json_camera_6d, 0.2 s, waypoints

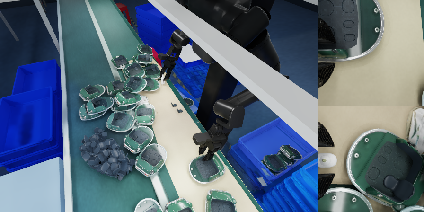R 35 -231 1401, -36 77 52, -54 -63 56, 42. L 248 279 951, -20 73 65, -31 -68 67, 32. Camera 952, 0 -66 -75
{"right": {"position": [0.035, -0.231, 1.401], "rotation": [-0.760, 0.077, -0.645, -0.539, -0.629, 0.560], "gripper": 0.042}, "left": {"position": [0.248, 0.279, 0.951], "rotation": [-0.930, 0.064, -0.362, -0.306, -0.678, 0.668], "gripper": 0.032}}

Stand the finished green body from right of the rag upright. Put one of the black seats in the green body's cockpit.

{"right": {"position": [0.035, -0.231, 1.401], "rotation": [-0.760, 0.077, -0.645, -0.539, -0.630, 0.560], "gripper": 0.043}, "left": {"position": [0.247, 0.278, 0.950], "rotation": [-0.930, 0.064, -0.362, -0.306, -0.678, 0.668], "gripper": 0.032}}
